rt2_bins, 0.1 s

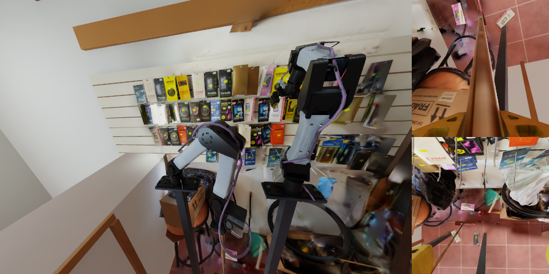R 277 -286 571, 49 2 -87, 2 -100 -1, 82. L -56 41 63, 18 0 -98, -95 28 -17, 22. Camera -416 12 672, 91 18 -36, 16 -98 -7

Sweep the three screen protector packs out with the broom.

0 128 128 128 128 128 128 30 138 130 127 127 127 127 255
